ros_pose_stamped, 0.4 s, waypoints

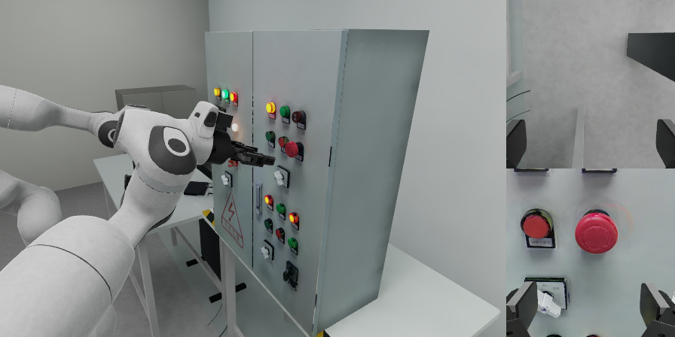R 504 -209 569, 94 0 -34, 0 -100 0, 69. L 325 258 297, -2 -2 -100, -100 -5 2, 85. Camera 106 -818 835, 48 79 -38, 85 -52 0
right_pose: {position: {x: 0.5036, y: -0.2088, z: 0.5690}, orientation: {x: 0.818, y: 0.000, z: 0.575, w: 0.002}}
right_gripper: {position: 0.0688}
left_pose: {position: {x: 0.3248, y: 0.2580, z: 0.2973}, orientation: {x: 0.723, y: -0.691, z: -0.002, w: 0.014}}
left_gripper: {position: 0.0850}

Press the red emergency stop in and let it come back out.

right_pose: {position: {x: 0.5462, y: -0.2155, z: 0.5689}, orientation: {x: 0.819, y: -0.002, z: 0.573, w: 0.002}}
right_gripper: {position: 0.0021}
